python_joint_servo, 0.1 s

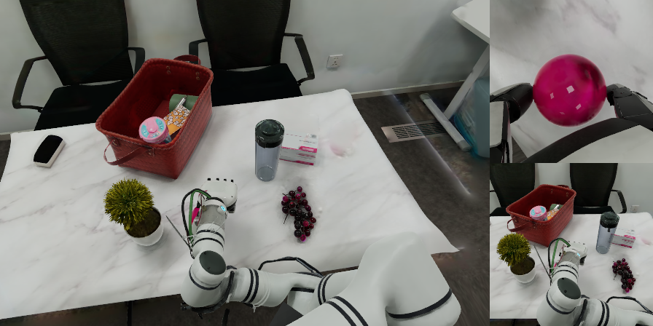R joints 22 -101 -143 94 -53 -100 67, 418 -94 67, 9 7 -99, 21 -98 -5, 75, tips 46 38 153, 46 140 164, 17 89 88, 0 92 82, -18 95 79. Camera 117 220 849, 31 -53 -79, -86 -51 0
arm.servo_j([0.392, -1.770, -2.488, 1.646, -0.929, -1.738, 1.174])
arm.gripper.move(0.075)
arm.move_thumb(0.046, 0.038, 0.153)
arm.move_index(0.046, 0.140, 0.164)
arm.move_middle(0.017, 0.089, 0.088)
arm.move_ring(0.000, 0.092, 0.082)
arm.move_little(-0.018, 0.095, 0.079)

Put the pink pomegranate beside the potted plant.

arm.servo_j([0.367, -1.753, -2.494, 1.605, -0.929, -1.702, 1.222])
arm.gripper.move(0.032)
